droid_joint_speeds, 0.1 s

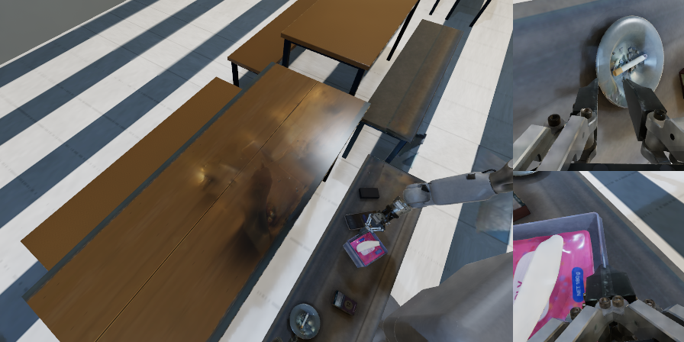R joints -7 29 -83 82 37 26 -28, 310 -170 103, 2 77 -64, 100 -2 1, 2. L joints 58 -7 54 -102 -97 -9 11, 126 297 72, 29 -49 -83, 7 -85 52, 24. Camera 232 401 1225, 46 -26 -85, -49 -87 0

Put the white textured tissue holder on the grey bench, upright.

[-0.02, 0.01, 0.00, -0.03, 0.00, 0.01, 0.00, 1.00, 0.00, 0.00, 0.00, 0.00, 0.00, 0.00, 0.00, 0.73]
